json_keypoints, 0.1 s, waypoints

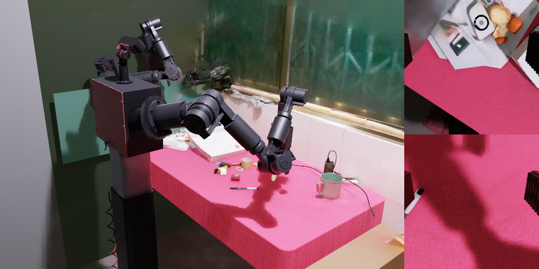R 473 -386 121, 4 3 -100, 1 -100 -3, 86. L 377 467 358, 30 3 -95, 62 -77 17, 86. Camera -724 -1443 861, 55 76 -34, 81 -59 0
{"right": {"points": [469.0, -390.2, 240.4, 472.8, -333.6, 122.2, 473.7, -439.1, 118.8]}, "left": {"points": [341.1, 463.0, 472.8, 409.6, 426.5, 367.1, 344.0, 507.4, 349.4]}}

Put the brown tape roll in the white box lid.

{"right": {"points": [482.9, -352.4, 232.7, 486.3, -294.1, 115.4, 491.0, -399.5, 110.6]}, "left": {"points": [340.9, 465.5, 472.8, 409.4, 429.0, 367.1, 343.7, 509.8, 349.4]}}
